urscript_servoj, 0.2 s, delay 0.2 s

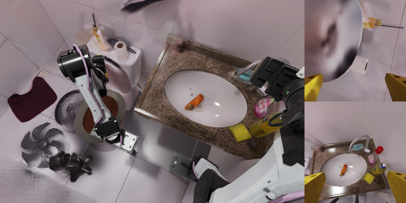R joints -12 74 127 -92 -3 -3, 229 -229 463, 77 -11 -63, -14 -99 0, 94. L joints 46 128 28 72 18 -81, 317 444 -26, 80 39 -45, 40 20 89, 94. Camera -68 -25 814, 33 15 -93, 40 -92 0
servoj([-0.2123, 1.2937, 2.2190, -1.6071, -0.0589, -0.0454]) # right
rq_move(0) # right
servoj([0.8048, 2.2338, 0.4865, 1.2581, 0.3131, -1.4111]) # left
rq_move(0) # left

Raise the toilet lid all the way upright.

halt
